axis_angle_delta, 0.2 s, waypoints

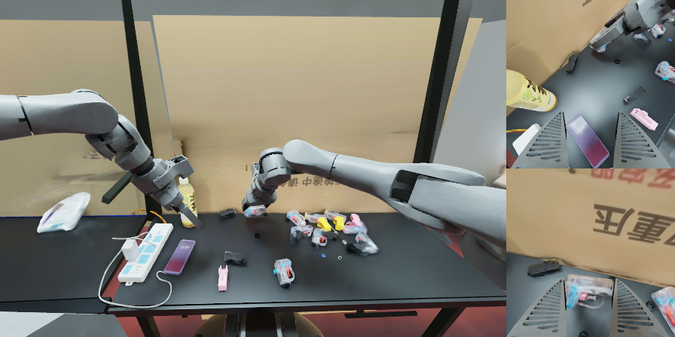R 419 19 80, 55 14 -82, 24 -97 0, 82. L 270 223 143, 28 -29 -92, -72 -69 0, 92. Base. Camera -243 26 589, 89 0 -46, 1 -100 1

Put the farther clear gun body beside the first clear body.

right position: -0.9 -0.2 0.3; rotation: 0.24 -0.03 0.97 2.9; gripper: 4.1
left position: 0.0 0.0 0.0; rotation: 0.08 -1.00 -0.05 0.3; gripper: 9.2
base: 0.0 0.0 0.0
